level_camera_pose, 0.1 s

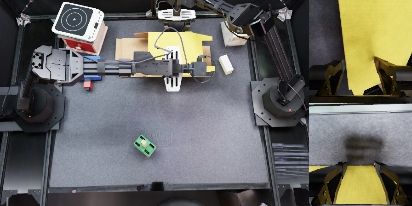R 85 998 616, 1 97 -24, 100 -1 0, 53. L 69 886 399, 18 91 38, -2 -39 92, 54. Camera 1010, -1 96 29, 100 1 0
R521749404501597476600499500053 L517722350518591538498461592054

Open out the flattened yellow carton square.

R517749391501596472600500503054 L515723346516591538497462592054
